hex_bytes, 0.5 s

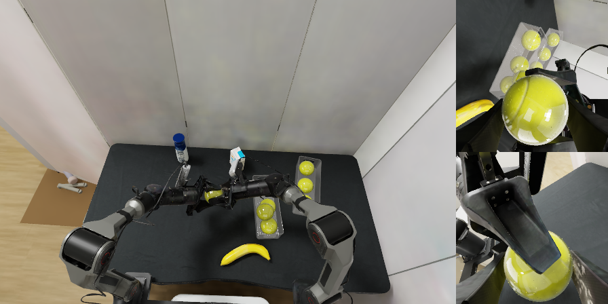R -28 865 389, -92 40 1, 20 46 87, 64. L -31 864 388, 83 50 25, 34 -81 49, 64. Camera 1060, 2 83 55, 100 -2 0

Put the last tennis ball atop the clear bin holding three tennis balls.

8008008008008008008228008017FE800800800138
